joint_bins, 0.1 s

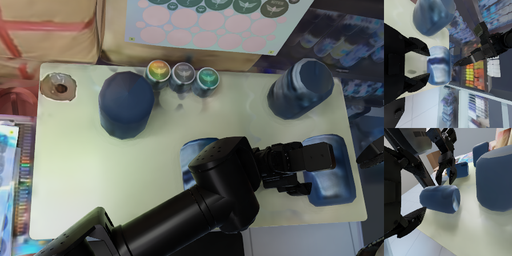R joints -68 -59 92 -67 -45 73 90, 283 -362 118, -43 67 -60, 2 -66 -75, 92. L joints -21 8 -62 -101 -3 44 -32, 288 -258 80, 6 -81 -59, -100 -3 -6, 58. Camera 153 201 844, 29 -24 -93, -8 -97 23

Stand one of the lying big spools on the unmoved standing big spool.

133 134 127 138 128 122 127 255 125 127 124 140 134 118 134 160
